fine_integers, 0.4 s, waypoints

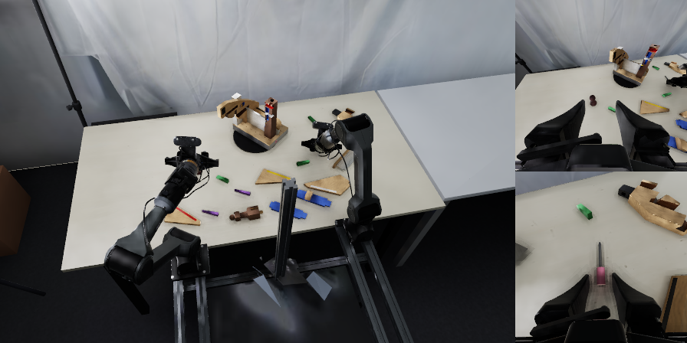R 422 -290 18, 61 -19 -77, -30 -95 0, 37. L 244 219 266, 84 -17 -51, -21 -98 -3, 48. Camera -560 166 1146, 62 -12 -78, -18 -98 0
42206,-28972,1773,28285,-4360,10266,3707,24423,21941,26638,26483,-3098,15116,4806

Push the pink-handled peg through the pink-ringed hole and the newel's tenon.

42678,-29164,1272,28224,-4466,10272,3576,24400,21932,26610,26480,-3113,15107,4794
